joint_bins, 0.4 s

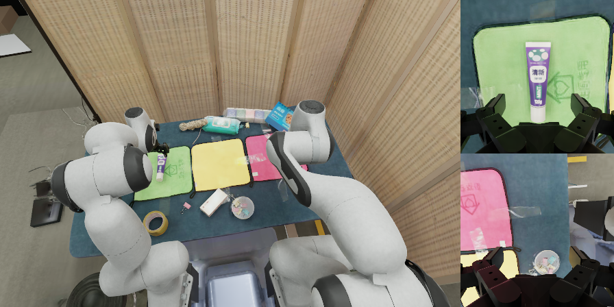R joints 0 -40 -1 -153 0 113 45, 332 -253 306, -1 1 -100, -100 1 1, 85. L joints 13 15 -5 -129 3 145 -39, 543 332 115, 3 1 -100, 0 -100 -1, 85. Camera -138 -8 1153, 54 -2 -84, -6 -100 -2

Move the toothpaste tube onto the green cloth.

128 128 128 128 128 128 128 255 127 128 129 128 128 129 128 255
